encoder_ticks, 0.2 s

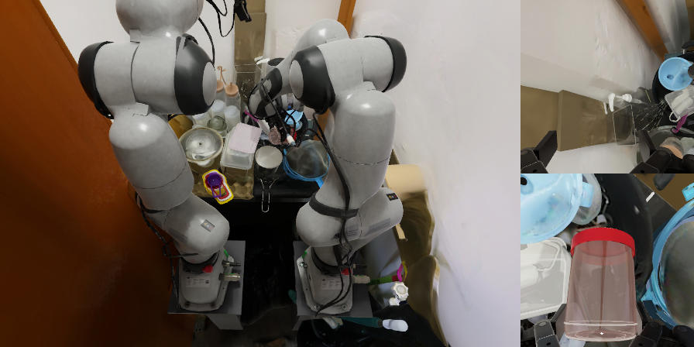R joints 16 16 1 -129 -4 145 72, 527 -47 129, 3 -4 -100, -80 -61 0, 73. L joints -34 0 26 -95 -15 129 88, 687 65 573, 53 -29 -80, -85 -8 -53, 89. Camera -309 -5 959, 60 3 -80, 2 -100 -2
2233,2226,2056,584,2007,3701,2870,73,1660,2045,2348,962,1878,3519,3048,89

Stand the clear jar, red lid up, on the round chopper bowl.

2238,2190,2058,569,2009,3680,2874,33,1679,2091,2368,1018,1809,3411,3055,90
